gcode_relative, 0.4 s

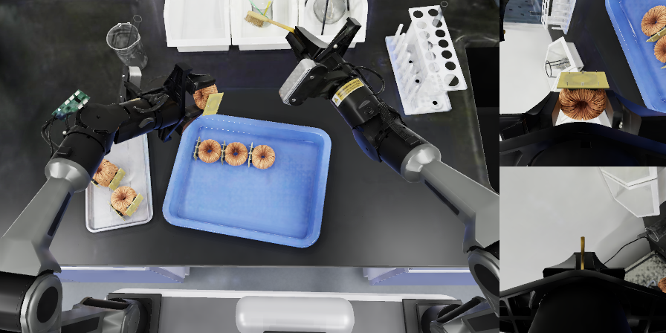R 454 -32 304, 84 54 0, -35 54 -76, 4. L 390 143 225, 60 -59 -54, -39 38 -84, 53. Camera 2 4 856, 36 7 -93, 2 -100 -7

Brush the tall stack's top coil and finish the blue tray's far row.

T1 G91 G1 X4.3 Y-45.3 Z7.7 A13.2 B5.8 C-6.0 S0.0
T2 G91 G1 X0.0 Y0.1 Z0.4 A35.3 B-18.4 C-32.9 S12.2
